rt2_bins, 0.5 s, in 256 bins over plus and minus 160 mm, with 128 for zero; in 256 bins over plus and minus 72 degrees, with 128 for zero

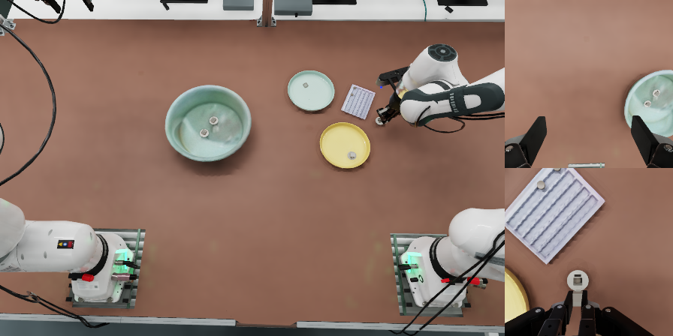R 486 -442 51, 0 0 -100, 31 -95 0, 15. L 612 523 417, 3 -5 -100, 1 -100 5, 89. Camera -55 37 1038, 33 1 -94, 1 -100 -1

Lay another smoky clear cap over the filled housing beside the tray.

0 139 132 117 128 128 128 243 128 128 128 128 128 128 0
